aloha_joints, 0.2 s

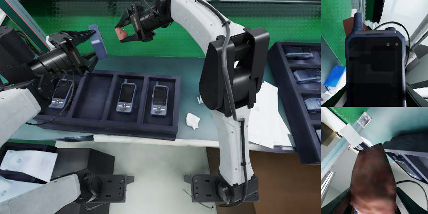R joints 21 136 127 -45 -57 87, 472 121 183, 0 90 -44, -72 -30 -62, 42. L joints 17 79 41 22 57 -91, 383 179 226, 74 -65 -15, 27 9 96, 54. Camera 47 -3 546, 40 -1 -92, 0 -100 1
[0.293, 1.374, 0.716, 0.381, 1.003, -1.581, 0.55, 0.367, 2.378, 2.217, -0.783, -0.994, 1.525, 0.43]

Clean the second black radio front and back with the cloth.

[0.295, 1.374, 0.722, 0.385, 1.004, -1.580, 0.14, 0.435, 2.408, 2.270, -0.744, -0.963, 1.627, 0.00]
